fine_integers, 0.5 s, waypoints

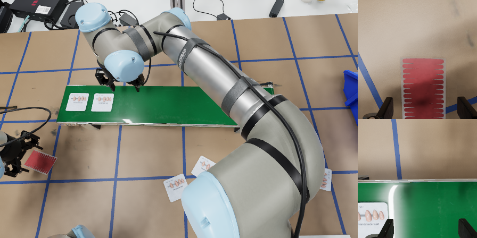R 599 189 126, 0 0 -100, -7 -100 0, 83. L 384 524 42, 0 0 -100, 93 -36 0, 79. Camera 173 -22 811, 41 4 -91, -2 -100 -5
59918,18870,12618,31386,-1142,-21,8251,38420,52412,4185,-25935,-17721,-50,7927

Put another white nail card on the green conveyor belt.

48203,14125,9943,31353,1736,-43,8274,38405,52434,4240,-25917,-17805,0,7904
